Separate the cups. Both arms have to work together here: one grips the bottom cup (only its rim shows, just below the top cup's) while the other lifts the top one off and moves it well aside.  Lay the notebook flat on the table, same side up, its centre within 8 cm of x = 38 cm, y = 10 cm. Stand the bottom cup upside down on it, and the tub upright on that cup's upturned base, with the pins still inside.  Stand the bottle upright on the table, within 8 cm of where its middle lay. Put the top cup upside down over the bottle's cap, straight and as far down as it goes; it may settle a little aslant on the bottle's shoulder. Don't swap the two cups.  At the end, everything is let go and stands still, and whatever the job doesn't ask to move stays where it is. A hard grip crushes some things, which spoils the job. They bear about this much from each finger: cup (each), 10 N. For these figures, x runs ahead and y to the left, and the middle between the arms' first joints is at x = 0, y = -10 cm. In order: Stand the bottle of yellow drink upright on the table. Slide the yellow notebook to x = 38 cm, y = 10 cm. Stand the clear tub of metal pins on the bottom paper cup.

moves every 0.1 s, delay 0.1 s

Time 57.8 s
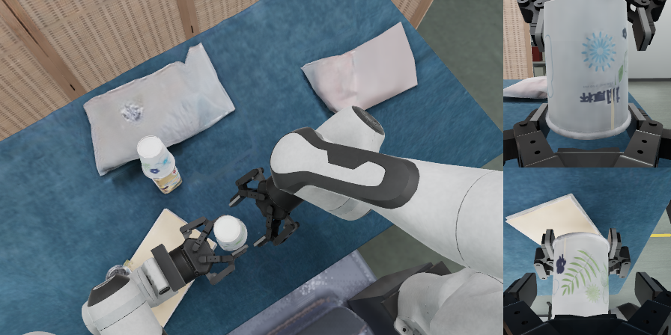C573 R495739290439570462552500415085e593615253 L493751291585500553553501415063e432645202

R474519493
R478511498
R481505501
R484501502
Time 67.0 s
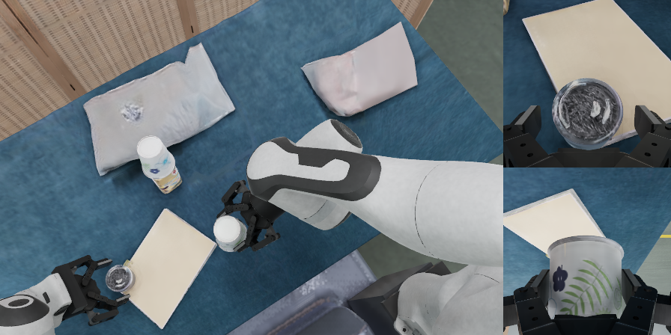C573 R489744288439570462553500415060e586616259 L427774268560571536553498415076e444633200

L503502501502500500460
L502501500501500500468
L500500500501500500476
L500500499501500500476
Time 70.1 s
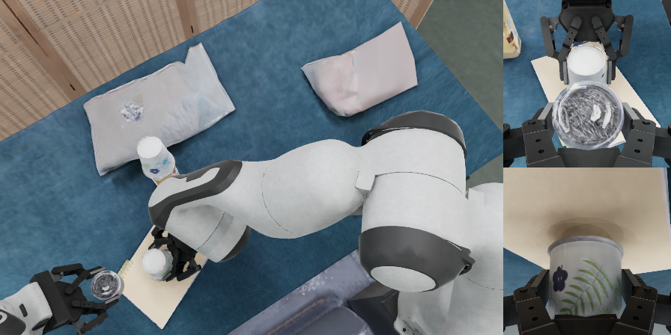C573 R449772275439569460553498415060e549638281 L429748263560571538554500416053e467620197

L500502501
L500501502
L499501502
L499501501
L499501501
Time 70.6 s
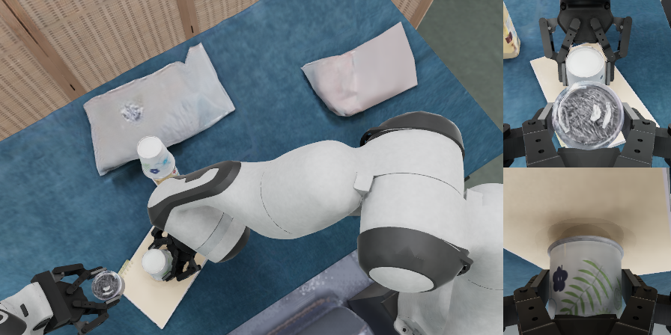C573 R448772275439569461553498415060e549638281 L429748263560571538553500415053e467620197

L498501501
L498501501
R501502500 L498501501
R501505500 L499501501
R501508500 L499501501
R501510500 L499501501
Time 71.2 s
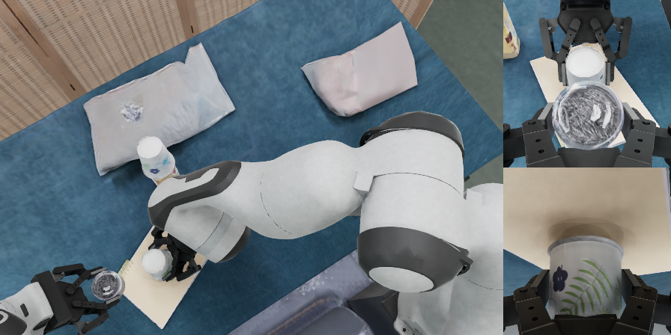C573 R449772275439569461553498415060e548638281 L429748263560571538553500415053e467620197

R500509500 L499501501
R499506501 L498501501
R498503501500500500525 L498501501
R498502501500500500525 L499501501
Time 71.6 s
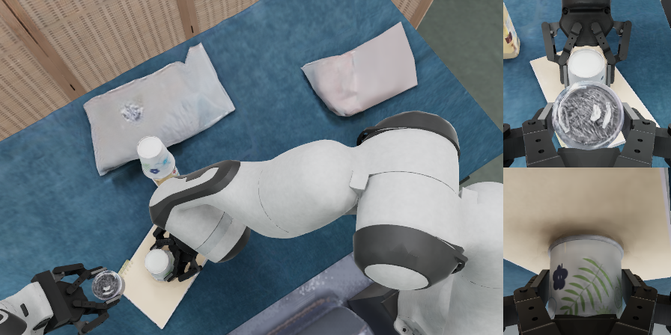C573 R449774275439569461553498415063e548639282 L429748263560571538553500415053e466620197

R499502500500499500522
R499502500500499500513
R500502500500499500505
hold
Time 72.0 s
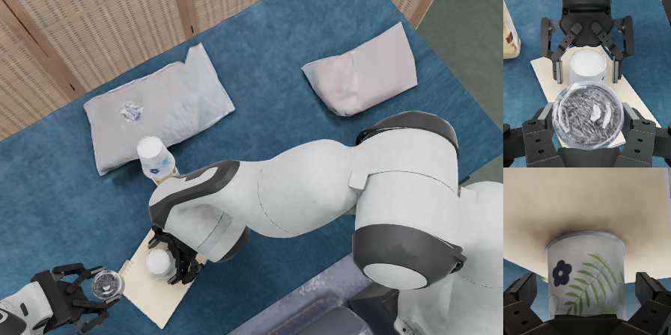C573 R449774276439569461553498415085e547640282 L429748264560571538553500416053e466620197

hold
hold
hold
hold
hold
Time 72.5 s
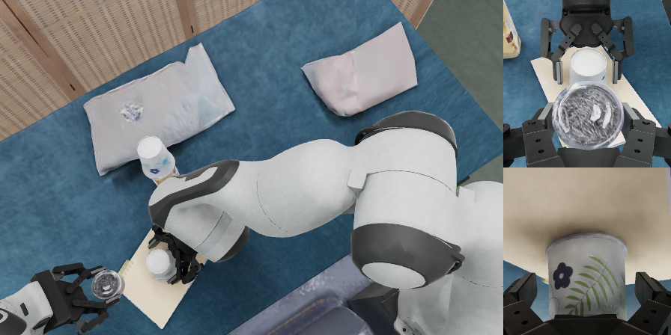C573 R449775276439569461553498415085e547640282 L429748264560571538553500415053e466620197

hold
R505493503
R511487507
R519477512 L509499505
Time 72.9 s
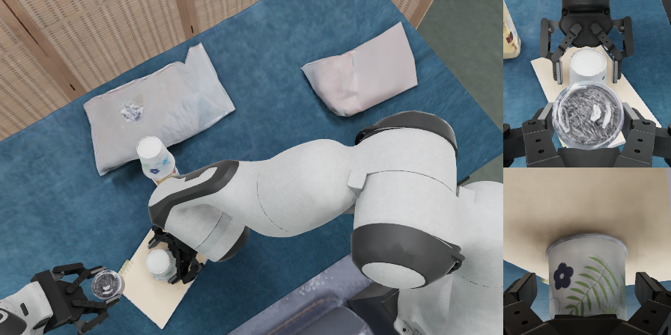C573 R449775276440569461554499416085e548639282 L429748264560571538553500415053e466620197

R527467515 L518497511
R537460518 L533495520
R545456519497502500500 L545493526
R555460522497502500500 L552491527
